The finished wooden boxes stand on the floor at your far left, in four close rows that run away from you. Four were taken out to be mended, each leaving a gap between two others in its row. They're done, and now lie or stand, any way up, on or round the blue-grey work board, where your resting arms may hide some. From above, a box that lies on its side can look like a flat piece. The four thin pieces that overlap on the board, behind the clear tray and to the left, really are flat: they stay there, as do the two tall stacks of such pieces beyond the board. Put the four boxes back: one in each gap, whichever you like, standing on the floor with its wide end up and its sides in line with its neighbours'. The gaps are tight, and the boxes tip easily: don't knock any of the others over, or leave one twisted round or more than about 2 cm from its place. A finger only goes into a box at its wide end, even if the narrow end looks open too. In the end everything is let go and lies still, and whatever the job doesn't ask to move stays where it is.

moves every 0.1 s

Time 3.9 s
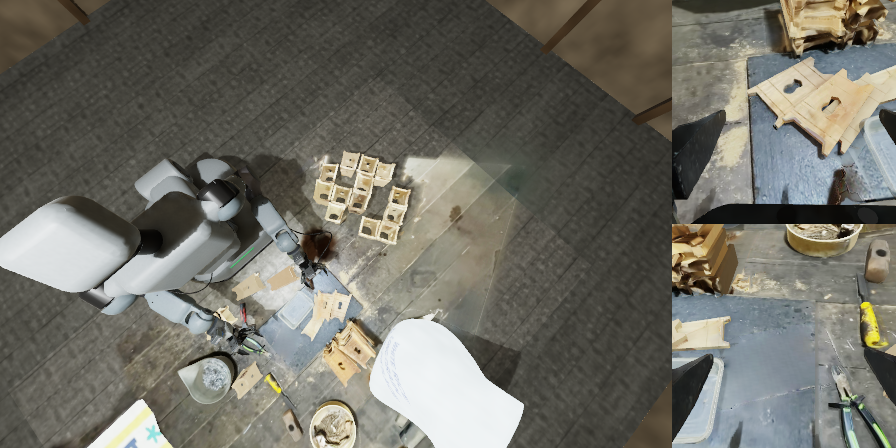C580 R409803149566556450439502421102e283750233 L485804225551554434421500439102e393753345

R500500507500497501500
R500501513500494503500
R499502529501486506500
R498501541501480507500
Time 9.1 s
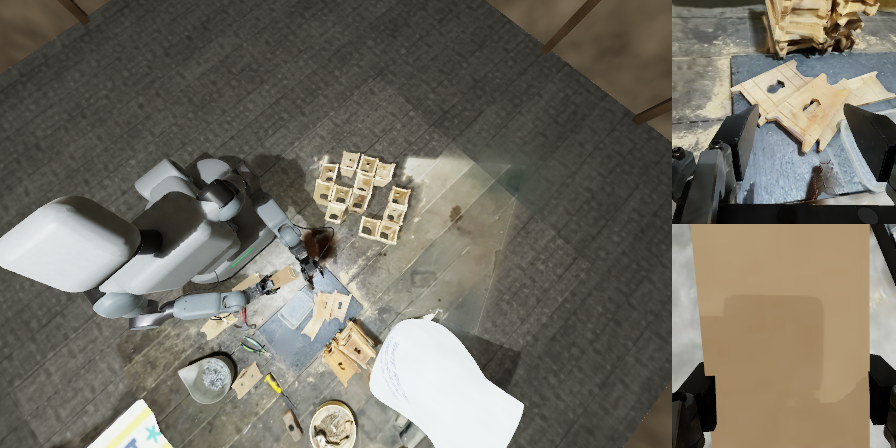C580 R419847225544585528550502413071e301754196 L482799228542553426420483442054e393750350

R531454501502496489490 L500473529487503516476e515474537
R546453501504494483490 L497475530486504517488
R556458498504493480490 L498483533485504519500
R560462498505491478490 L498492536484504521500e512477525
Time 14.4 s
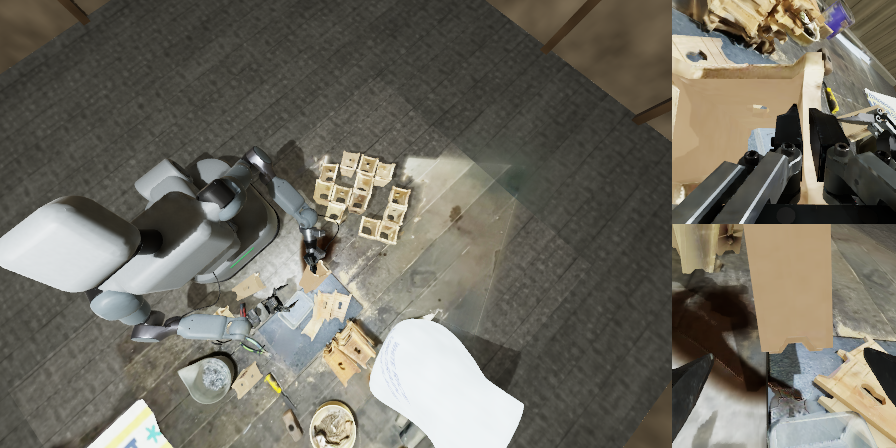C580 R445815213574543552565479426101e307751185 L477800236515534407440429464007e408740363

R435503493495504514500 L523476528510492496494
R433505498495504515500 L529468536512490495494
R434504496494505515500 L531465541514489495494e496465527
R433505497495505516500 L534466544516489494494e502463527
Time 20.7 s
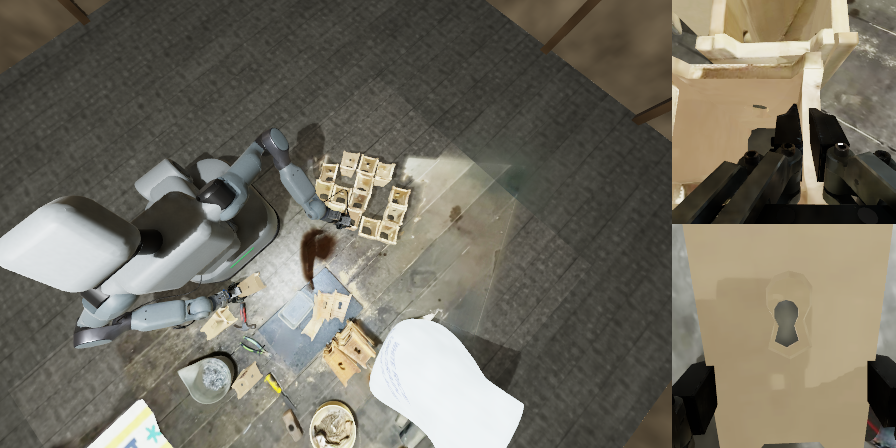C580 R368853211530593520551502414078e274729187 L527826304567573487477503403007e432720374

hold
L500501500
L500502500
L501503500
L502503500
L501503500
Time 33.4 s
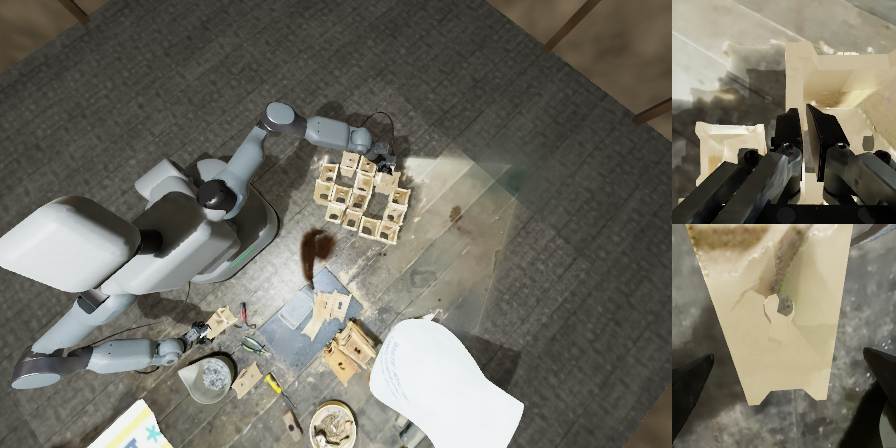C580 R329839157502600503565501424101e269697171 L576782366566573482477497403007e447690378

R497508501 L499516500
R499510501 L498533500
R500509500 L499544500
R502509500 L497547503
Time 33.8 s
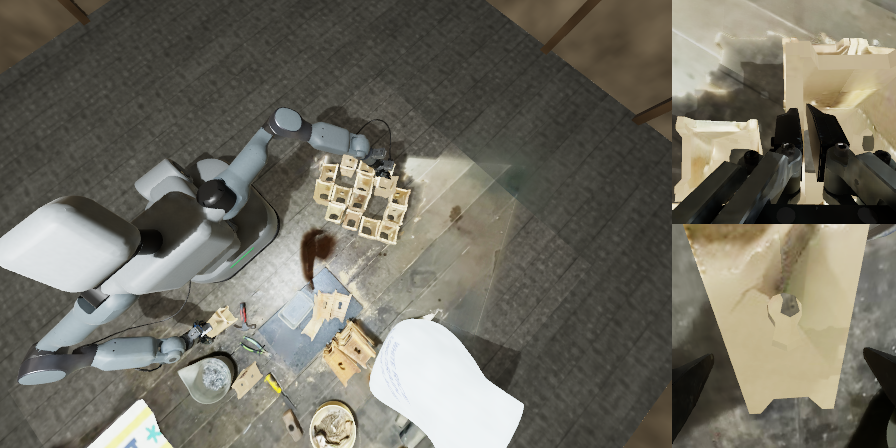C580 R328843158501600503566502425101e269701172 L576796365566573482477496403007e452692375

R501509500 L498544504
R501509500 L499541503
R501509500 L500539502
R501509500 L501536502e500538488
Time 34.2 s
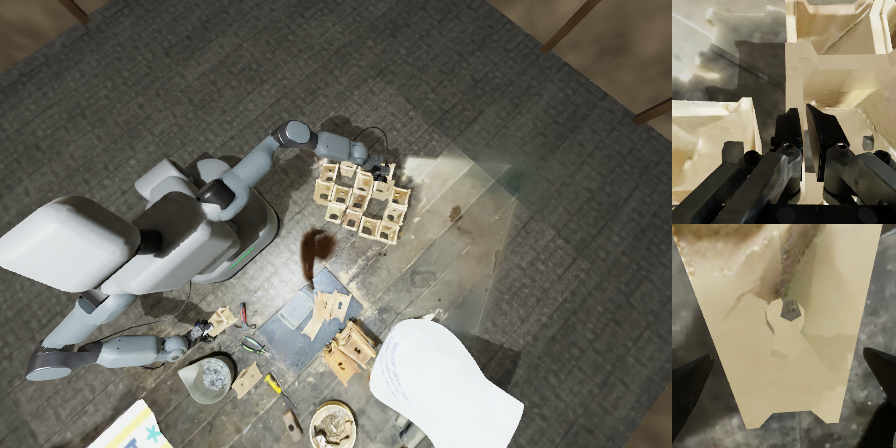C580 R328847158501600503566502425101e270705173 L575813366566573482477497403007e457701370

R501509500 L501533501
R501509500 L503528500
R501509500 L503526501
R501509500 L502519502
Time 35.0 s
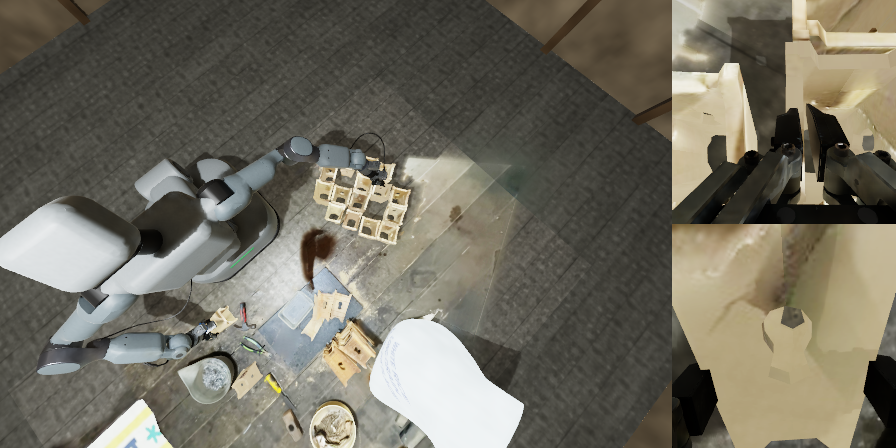C580 R328852158501600503566502425080e271710174 L575827366566573482477497403007e458717362

R501500500501500499460
R501500500500500500460
R501500500500500500460
L500502500
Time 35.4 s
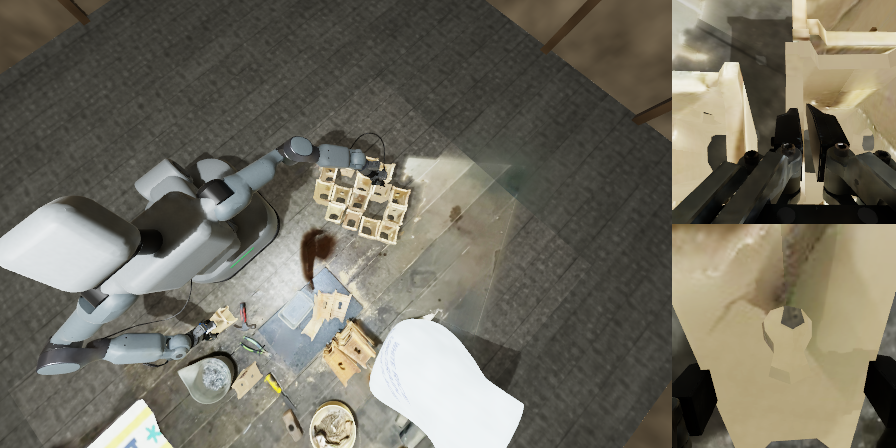C580 R328852158501600503566502425080e271710174 L575827366566573482477497403007e458717362

L500503500
L500503500
L500503500
L500503500
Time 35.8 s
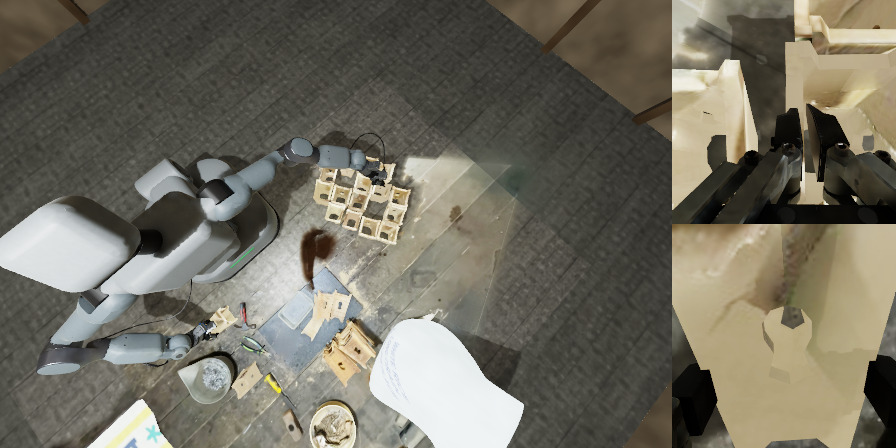C580 R328852158501600503566502425080e271710174 L575828366566573482477497403007e458718361

L500504499
L499504500
L500503500
L500500500
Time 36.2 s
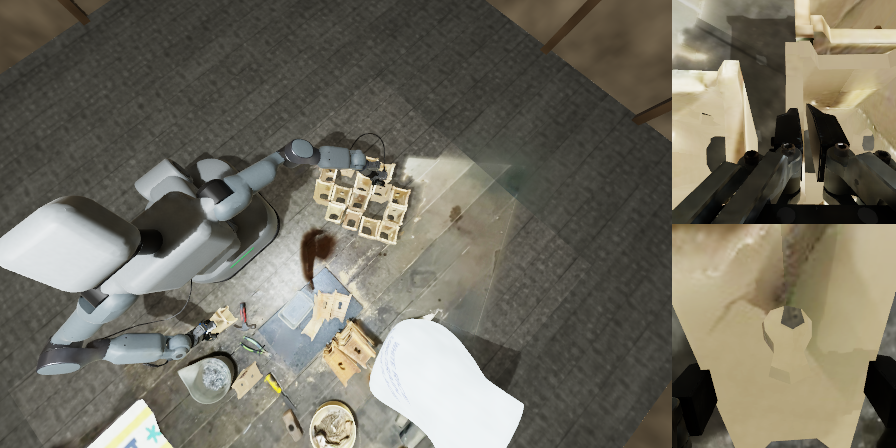C580 R328852158501600503566502425080e271710174 L576828366566573482477497403007e458719361

hold
hold
hold
R501493500 L500500500500500500514
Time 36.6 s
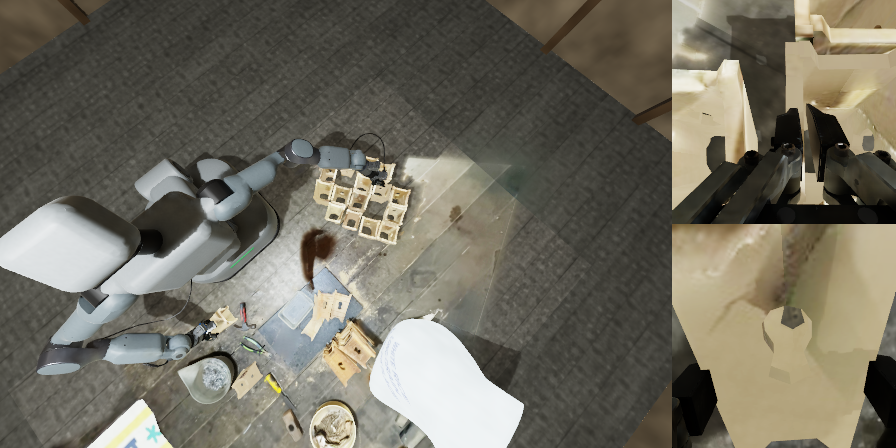C580 R328852158501600504566502425080e271709174 L576828366566573482477497403008e458718361

R501485500 L500500500500500500510
R504472501500499499490 L500493500500500500507
R508463503500499498490 L500486500
R526461513501498493490 L498473498
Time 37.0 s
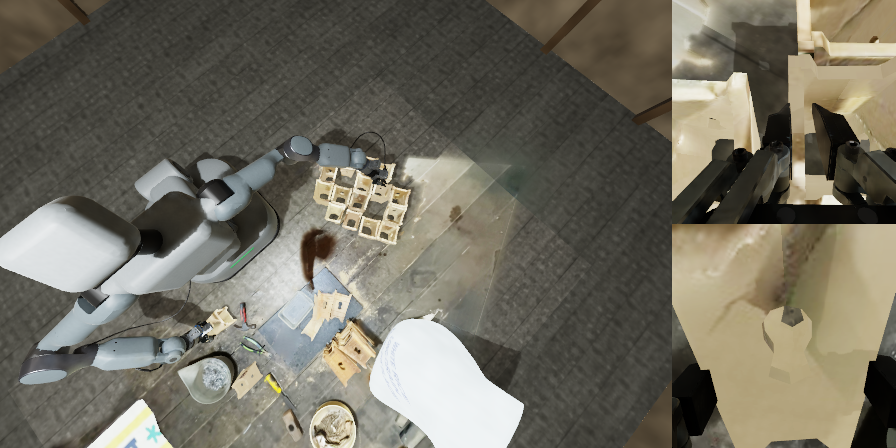C580 R330841159503600504566501425080e269700171 L576823367567573483478497402016e457714364

R541464522502496488490 L495466496
R551466530503495486490 L485471485499504499520
R553467531503496485490 L474481477497507498520
R556467532504496484490 L461490470496508498514
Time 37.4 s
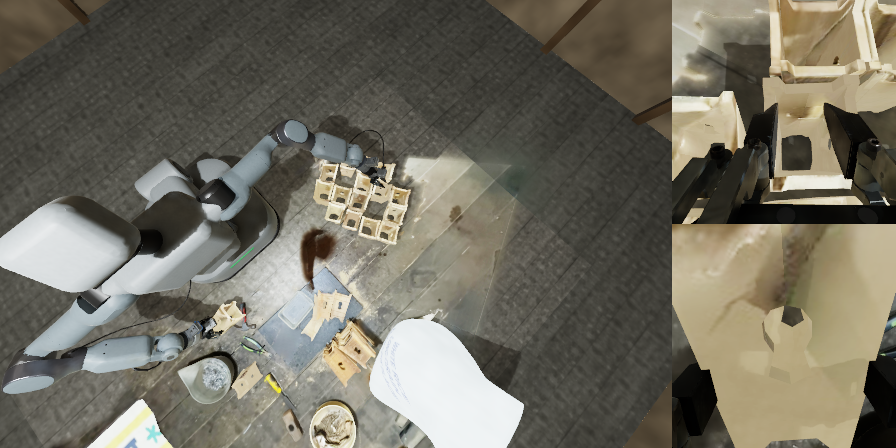C580 R350828169523597508569490428080e269692169 L571811361568569477474495404034e453699373

R553467532504495485490 L459489467495508497500
R554466531503495485490 L453487460494509496500e464488522
R555466531503496484490 L450485458494510495500e457494522
R556467532503496484490 L450482455492510495500
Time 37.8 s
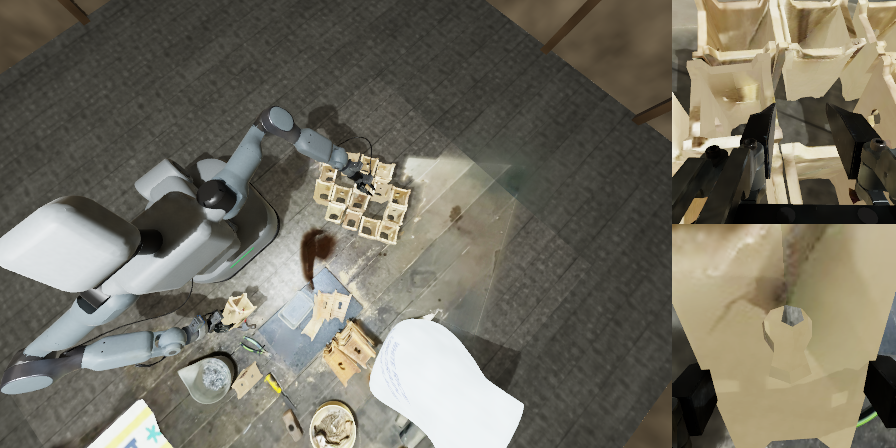C580 R368817180540591514570480431080e269692169 L555807348569563465462491408036e441694380

R556469532503496484490 L451480453492510495500
R558471531503495483490 L450481455493509495500
R558473531503495483490 L450481455493510494500
R557476531503496483490 L450482455492510494500e463502508
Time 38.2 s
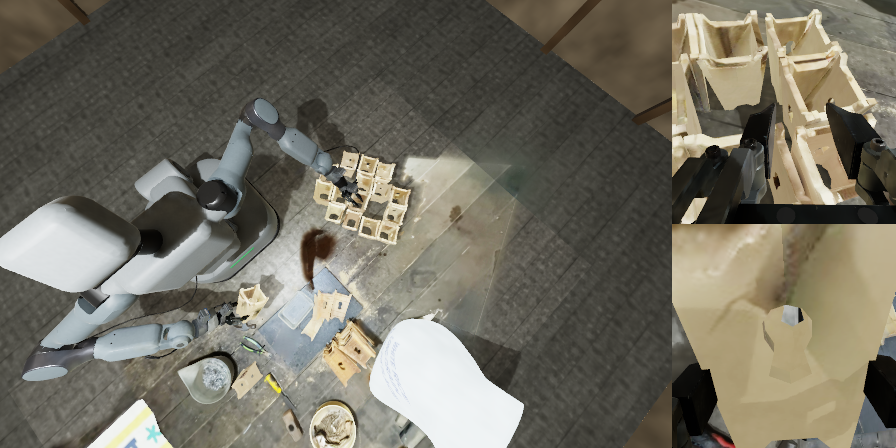C580 R391807193559578521568467434080e269703173 L536799330568553450449486415036e427691385

R557479532504496484490 L449482456492509495500e463504506
R557482532504496484490e513553521 L451480455492509495500
R558485530503496483490e518554523 L450481454493510494500
R558489530504496483490 L449483456493510495500
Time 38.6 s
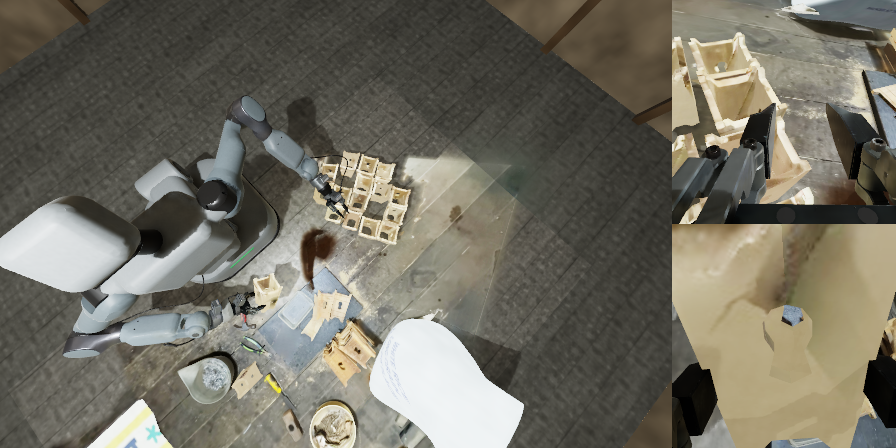C580 R418800208575558530561453436080e276727182 L514790310564539434434483426036e413691387

R558492530504496483490 L449483457492509495500
R558494530503496483490 L450482457493509495500e471507499
R558496530504496483490 L449483457493510495500e468510498
R558496530504496484490 L451480455492510494500
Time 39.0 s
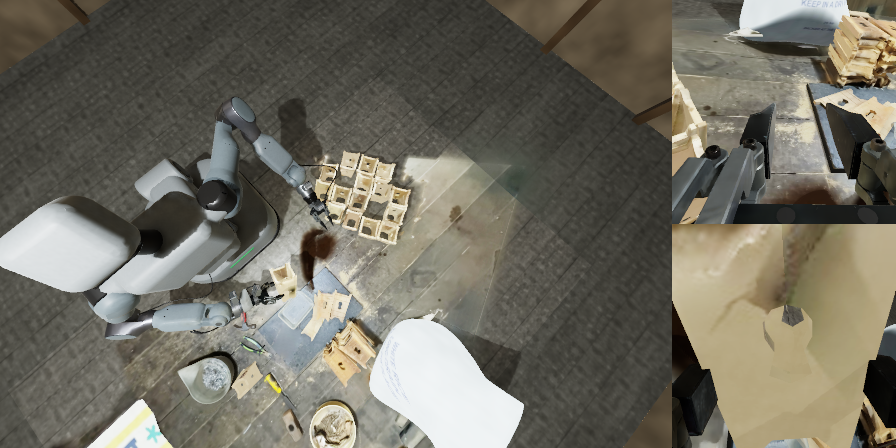C580 R443797222585536538552442437080e291746191 L493783293556527422423483439036e402693386

R557498529503497484490 L451480456492509495500
R552497527503497485490 L451481457492509495500e470515494
R545500524503497488490 L451481457492509495500e464520491
R532501514502498492490 L458481461493507495500
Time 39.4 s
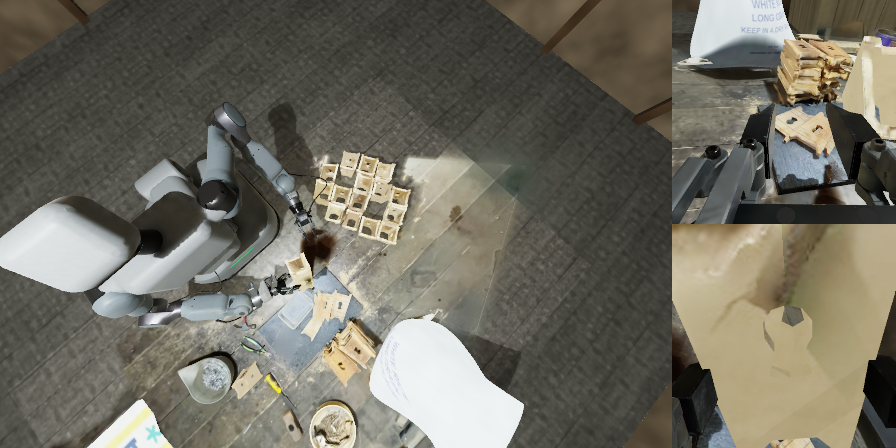C580 R463796234589516543543435437080e309758198 L474776275547515413414484451036e392698384

R520501509501499494490 L463482465494507495500
R509500503 L474488476495505497500
R503499501 L483493484497503499500e476514490
R501498499 L491497492e478512491
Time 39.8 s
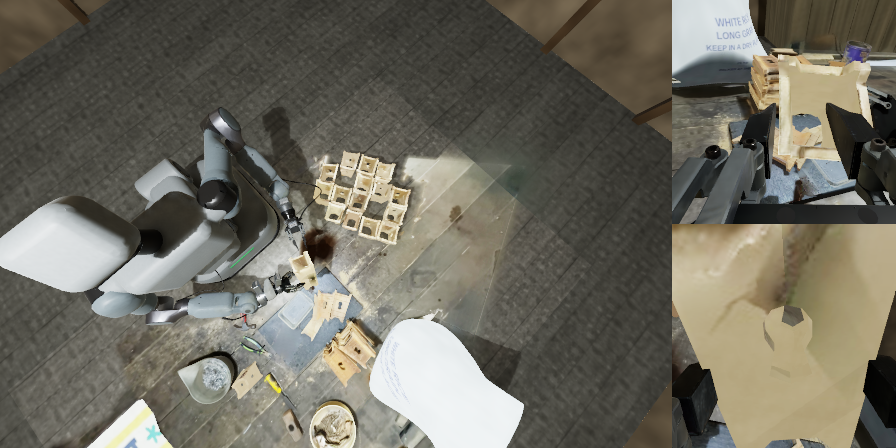C580 R466797235589513544541434437080e313760199 L464772266541509409411485458036e386702381

R501497499 L500497498
R501496499
R501496499
R501496500
R501496500
R501496500
R501496499
R501496500
R501496500
R500497500
R500497500
R501497500
R500497500
R500497500
R500497500
R500497500
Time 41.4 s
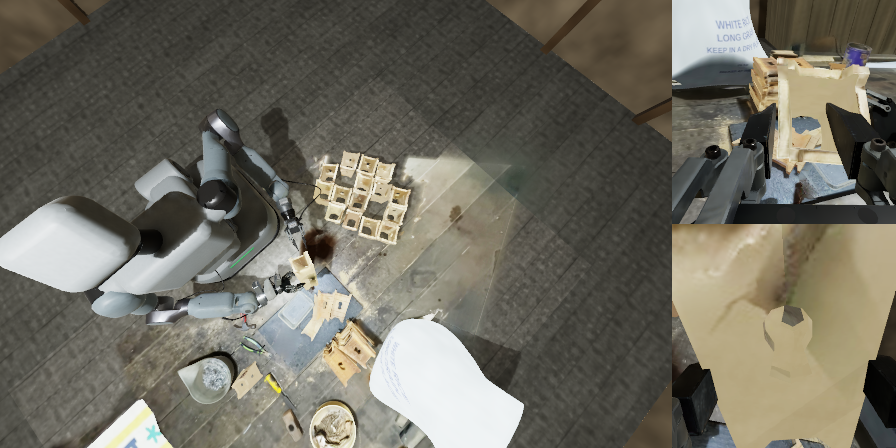C580 R466797235589513544541434437080e314760199 L464771266541508409411485458036e384703381

R500497500
hold
hold
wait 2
L504500493
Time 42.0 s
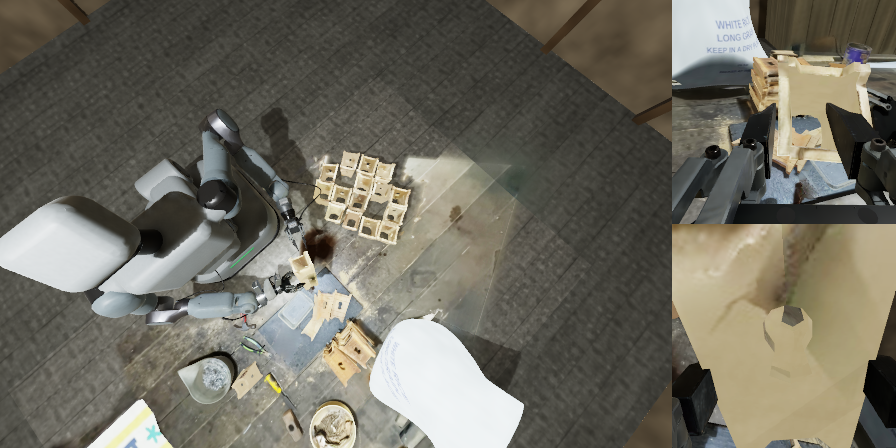C580 R466796235589513544540434437080e314760199 L464771266541508409411485458036e384703381

L508501485499500499500
L513502475e503529491
L516506470e506535488
L515510474
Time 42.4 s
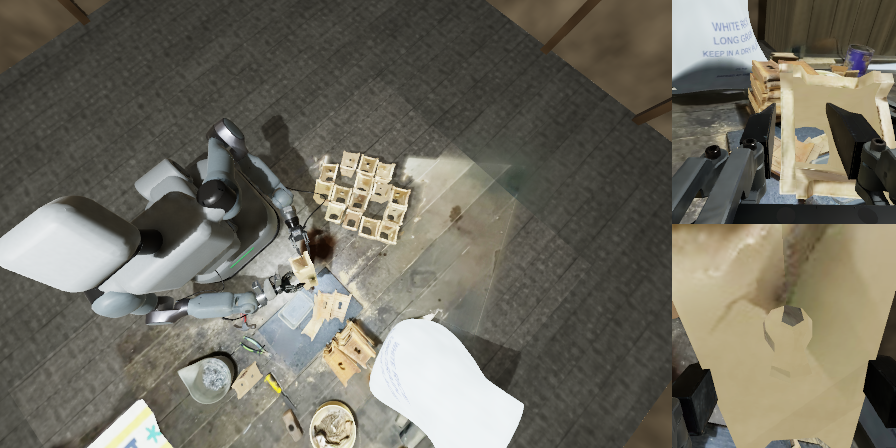C580 R466796235589513544540434437080e313760199 L469773256541507409410485458036e386714377

L509516479
L506519485
L505517488
L503511494500499501464
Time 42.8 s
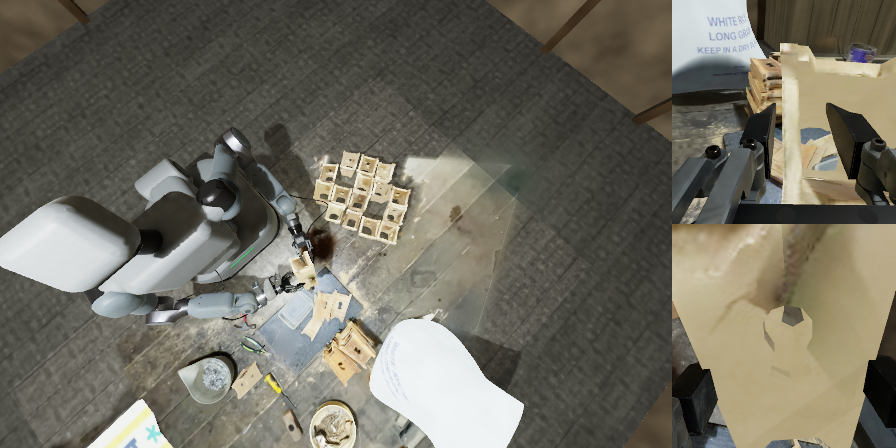C580 R466796235589513544540434437080e313760199 L472779250541507409410485458030e389723374

L501505498499499501464
L500503500500500500477
L500502501500500500495
L501501501500500500494
L501501501500500500494
L501502501
L501502501
L501501501
L501501501
L500501501
L500501501
L501501501
L501501501
L500501501
L500501501
L501501501
L501501501
L500501501
L500501501
L501501501
L501501501
L500501501
L500501501
L501501501
L501501501
L500501501
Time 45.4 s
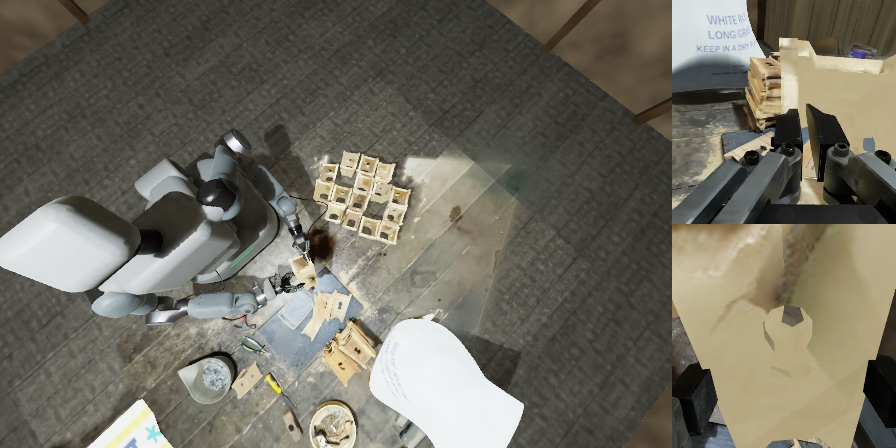C580 R466796235589513544540434437080e313760199 L472779249541506409410485458007e389724373

R500500500500500500523 L500501501
R499500499500500500523 L501501501
R493499496500500500520 L501501501
R485501492500500501507
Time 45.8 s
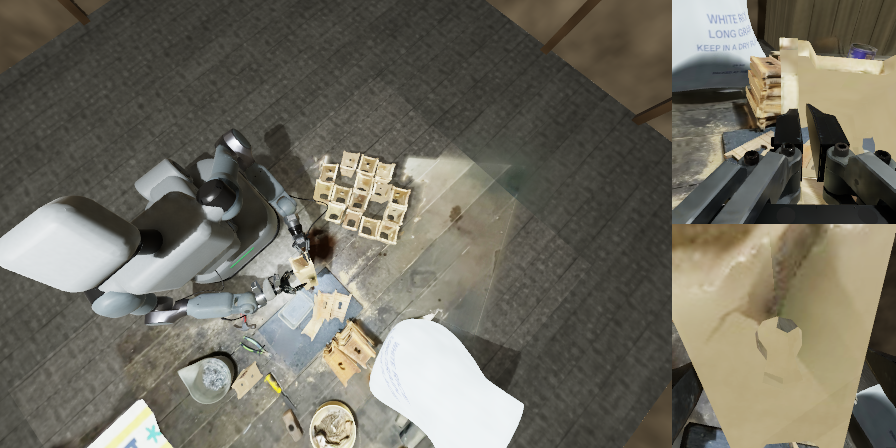C580 R465795235589511544540434436101e311759198 L472780249541507409410485458007e389724373

R469501484
R457499479
R452501467494499503500 L505500505501498501494
R453501459489497506500 L510499510502497501494
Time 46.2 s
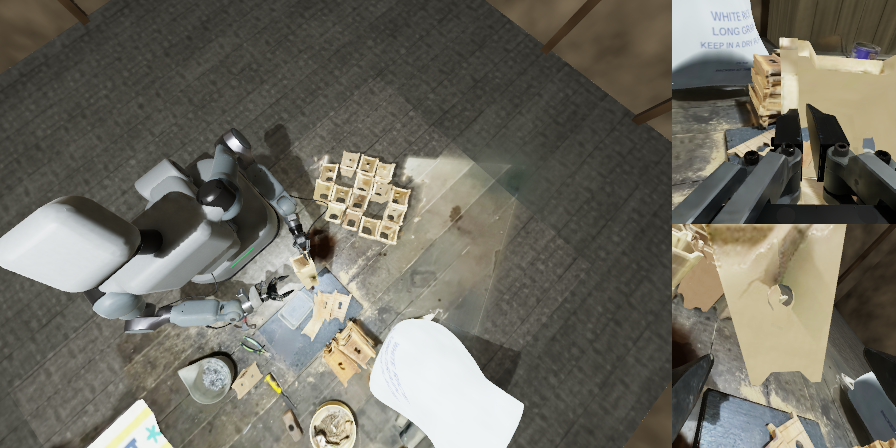C580 R448794224588516545543433440101e298750192 L473780251543508410411484456007e389723374

R459502448483495509500 L522496519503495503494
R464504443479494510500 L532494527505493504494
R468503438477494510500 L540492535507491505494
R467505438477493511500 L544491540507490506494
